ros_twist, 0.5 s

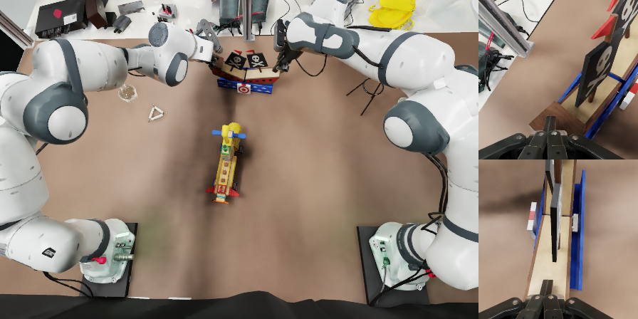R 686 -112 125, 2 42 -91, 100 -9 -2, 0. L 726 143 150, 48 -34 -81, -83 -47 -29, 0. Camera 10 0 946, 31 4 -95, 1 -100 -4

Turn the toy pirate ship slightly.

right_twist: {linear: {x: -0.001, y: -0.004, z: -0.021}, angular: {x: 0.00, y: 0.00, z: 0.00}}
right_gripper: {position: 0.000}
left_twist: {linear: {x: 0.002, y: 0.009, z: -0.020}, angular: {x: 0.00, y: 0.00, z: 0.00}}
left_gripper: {position: 0.000}
